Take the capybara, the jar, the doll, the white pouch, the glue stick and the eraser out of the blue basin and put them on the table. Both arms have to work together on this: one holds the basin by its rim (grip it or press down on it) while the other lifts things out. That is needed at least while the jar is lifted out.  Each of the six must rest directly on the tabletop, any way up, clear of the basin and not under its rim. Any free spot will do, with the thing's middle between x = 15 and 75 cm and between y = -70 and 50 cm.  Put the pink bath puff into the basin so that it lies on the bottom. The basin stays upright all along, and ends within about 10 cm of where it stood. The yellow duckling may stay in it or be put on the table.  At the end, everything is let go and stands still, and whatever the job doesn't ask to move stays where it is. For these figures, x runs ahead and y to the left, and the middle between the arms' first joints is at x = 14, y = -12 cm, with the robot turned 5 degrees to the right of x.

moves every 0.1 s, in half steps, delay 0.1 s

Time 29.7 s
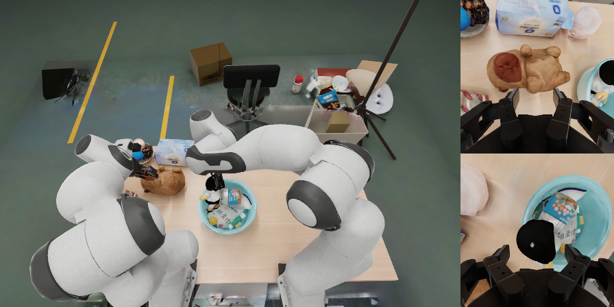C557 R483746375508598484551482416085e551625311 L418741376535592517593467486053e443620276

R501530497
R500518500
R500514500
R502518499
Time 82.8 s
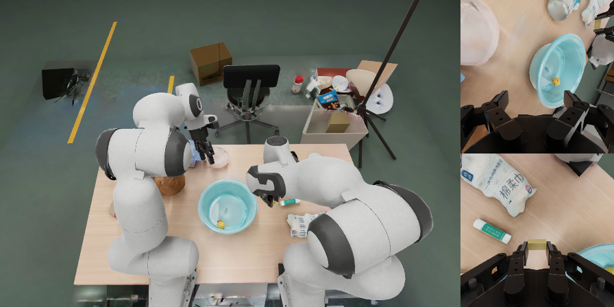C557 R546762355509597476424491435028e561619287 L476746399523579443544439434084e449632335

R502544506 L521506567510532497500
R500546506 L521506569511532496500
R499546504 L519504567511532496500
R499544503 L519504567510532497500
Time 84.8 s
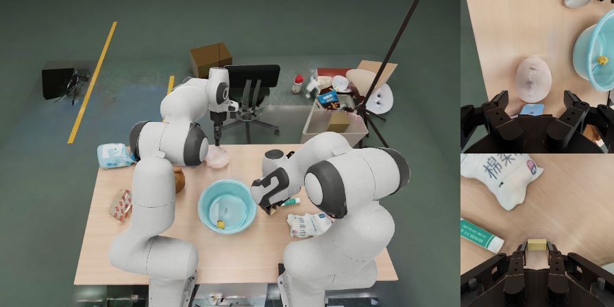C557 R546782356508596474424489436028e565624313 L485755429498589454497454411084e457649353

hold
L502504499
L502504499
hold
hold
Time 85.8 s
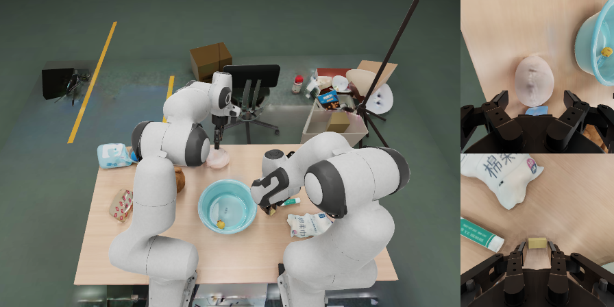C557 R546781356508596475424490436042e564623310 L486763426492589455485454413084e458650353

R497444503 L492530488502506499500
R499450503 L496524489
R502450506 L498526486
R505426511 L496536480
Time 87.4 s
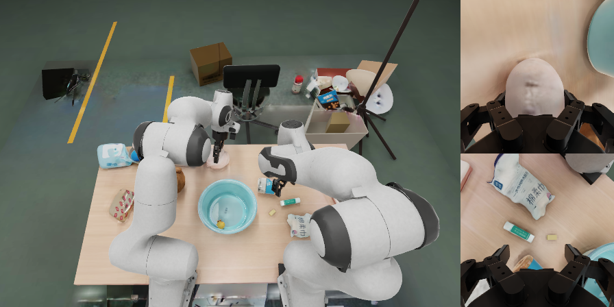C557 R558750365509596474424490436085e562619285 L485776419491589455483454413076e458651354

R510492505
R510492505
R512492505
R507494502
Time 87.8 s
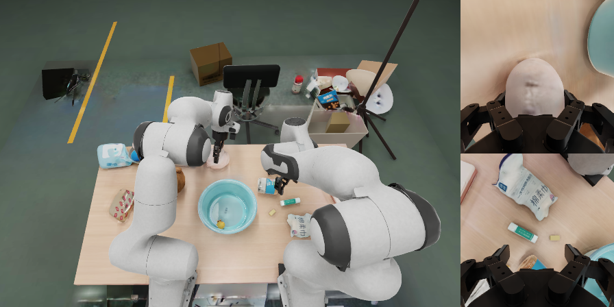C557 R560749366509596474424490436085e563619285 L485776419491589455483454413076e458651354

R502496499
hold
hold
L500466500
L500432500
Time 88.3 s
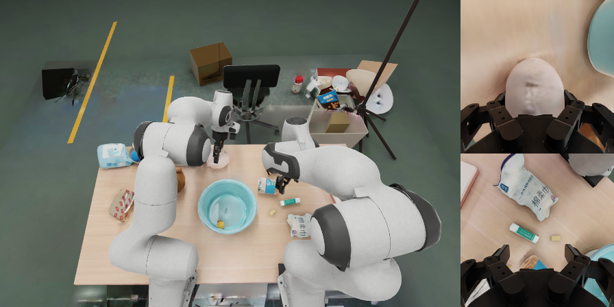C557 R560748367509596474424490436085e563619285 L485776420491589455483454413076e458649352

L500390494
L501376489
L507402469
L512430450
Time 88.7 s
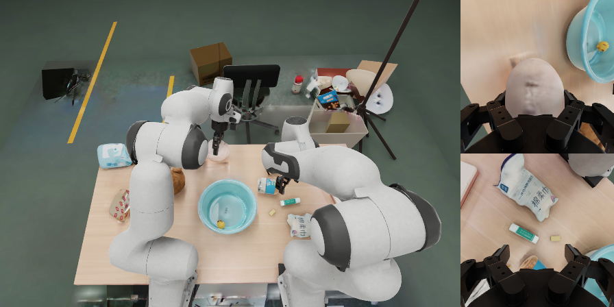C557 R560748367509596474424490435085e563619285 L485754418491589456482455413076e457641345

L517464434
L518476431
L518490431
L518496430
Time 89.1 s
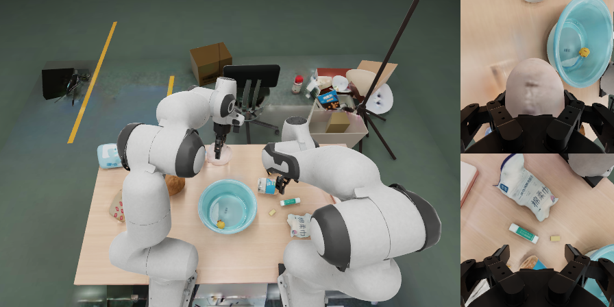C557 R560748367509596474424489435085e563619285 L488749405490589455482454413076e456633336

L518496430
L520494429
L520492429
L518494430
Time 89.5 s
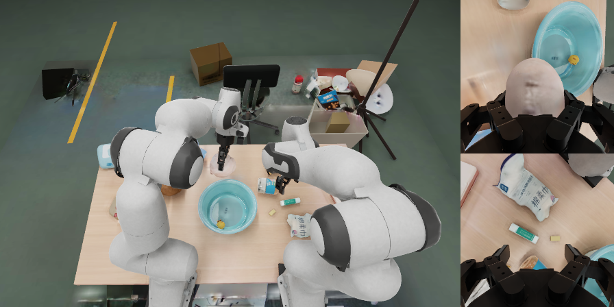C557 R560748367509596474424489435085e563619285 L492749390490589455482454413076e456628326

L518496430
L518496431
L518494431
L518494431
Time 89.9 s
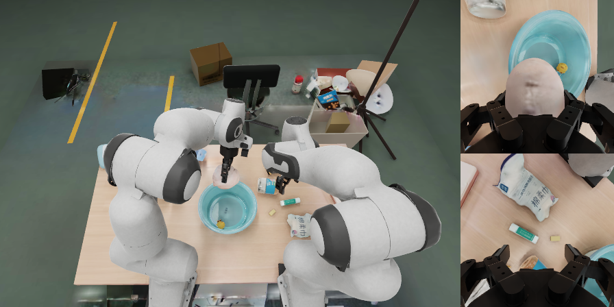C557 R560748367509596474424489435085e563619285 L496749378490589455482454413076e456624318

L518494430
L520496429
L518496430
L518496431
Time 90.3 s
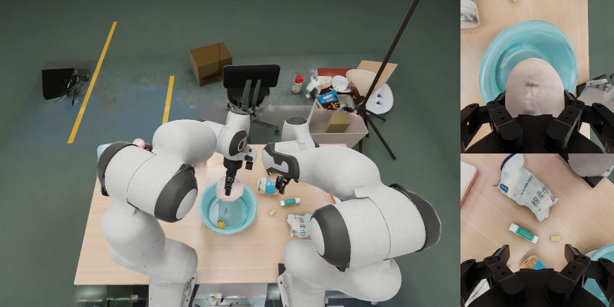C557 R560748367509596474424489435085e563619285 L499749364490589455482454413076e456622309

L518508436
L518520438
L512546457
L507558475
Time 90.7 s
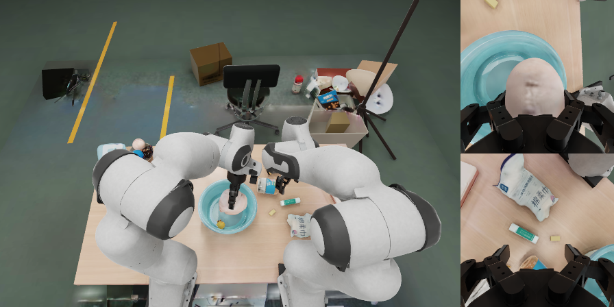C557 R560748367509596474424489435085e563619285 L503753351490589455482454413076e456620304

L504562492
L504554499
L503538501
L500528500
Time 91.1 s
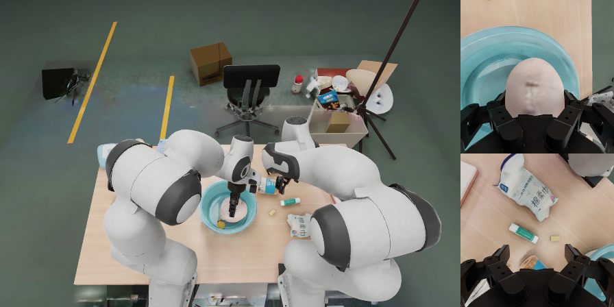C557 R560748367509596474424489435085e563619285 L503766349491589455482454413076e459623312

L500524500
L500522500
L500516500
L500510500
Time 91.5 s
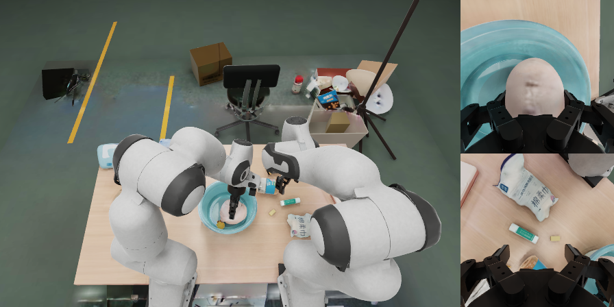C557 R560748367509596474424489435085e563619285 L503771349491589455482454413076e460624316

L500508500
L500512500
L500512500
L500510500
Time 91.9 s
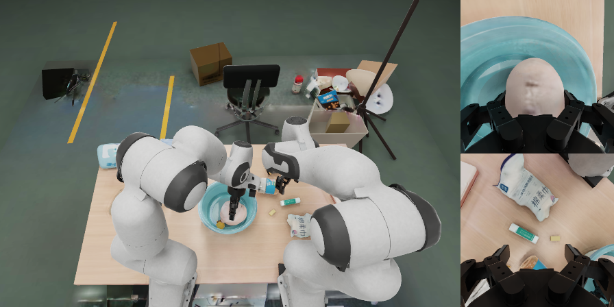C557 R560748367509596474424489435085e563619285 L503774349491589455482454413076e461625318

hold
hold
hold
hold
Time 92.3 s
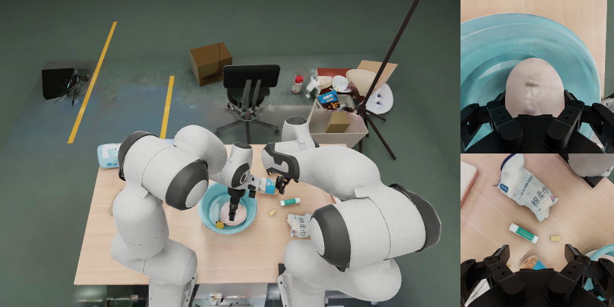C557 R560748367509596474424489435085e563619285 L503775349491589455482455413076e461626319

L500496500500500500514
L500498500500500500509
L500498500500500500509
hold
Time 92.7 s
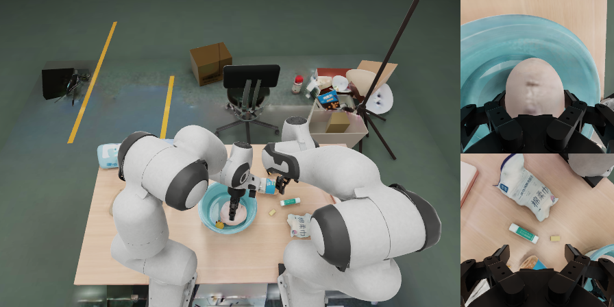C557 R560748367509596474424489435085e563619285 L503774349491589456482455413082e461625319

L501478510
L502458520
L504440528
L503440524
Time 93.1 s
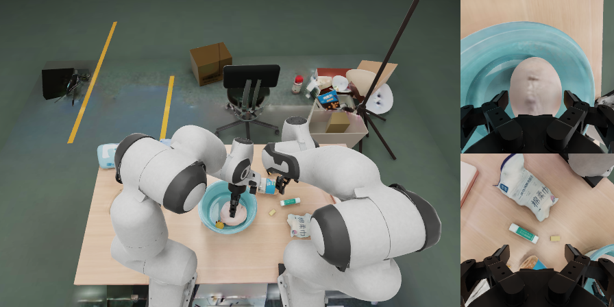C557 R560748367509596474424489435085e563619285 L504767353491589456483455412085e460624315

L503430522
L503416522
L503404522
L504408520
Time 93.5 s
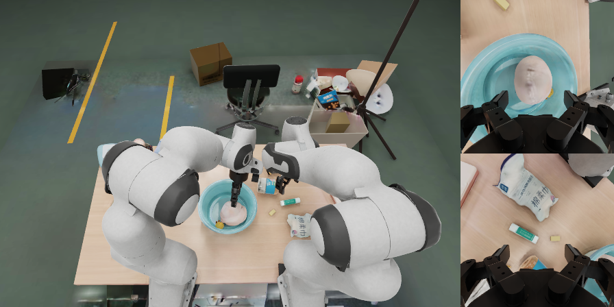C557 R560748367509596474424489435085e563619285 L505751358491589456483455412085e457621308

L503430516
L504446511
L501476504
L500494500
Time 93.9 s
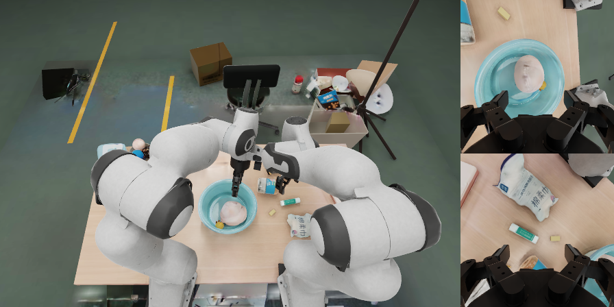C557 R560748367509596474424489435085e563619285 L506739360491589456482455413085e455620303

L499504498
hold
hold
hold
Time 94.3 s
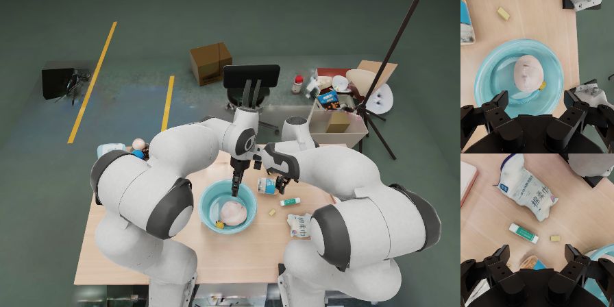C557 R560748367509596474424489435085e563619285 L506739360491589456483455413085e455620302

hold
hold
hold
hold
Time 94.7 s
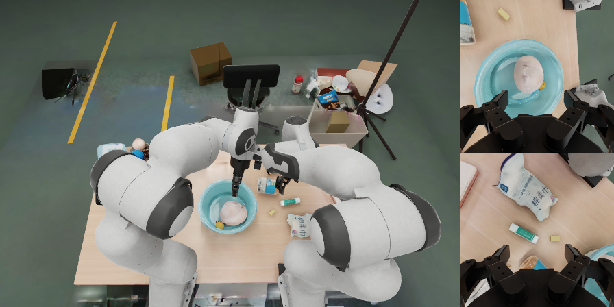C557 R560748367509596474424489435085e563619285 L506739360491589456482455413085e455620302

hold
hold
hold
hold
